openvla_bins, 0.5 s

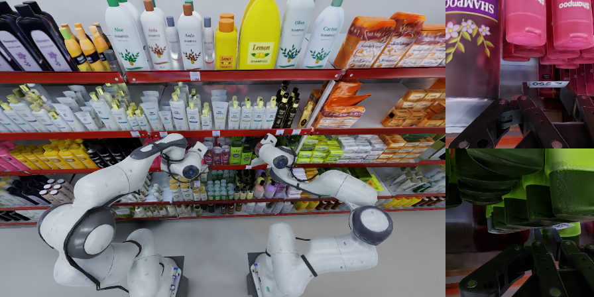R 158 -60 1082, -29 -36 89, -95 22 -23, 14. L -174 -16 1054, -10 -34 93, -99 9 -8, 40. Camera 1276, 1 -66 -75

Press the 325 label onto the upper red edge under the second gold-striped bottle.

134 128 128 128 128 128 40 126 134 81 175 97 119 81
